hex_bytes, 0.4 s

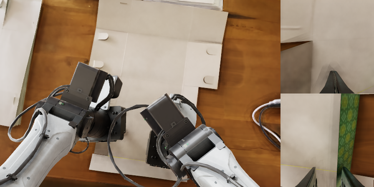R 49 913 52, -19 98 3, 97 19 -15, 30. L -42 935 103, 46 89 -1, 89 -46 -2, 0. Camera 951, 0 98 19, 100 0 0

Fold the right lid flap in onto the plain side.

8057C985A800800800B2A7FF7F880080A7FD7FCFFF
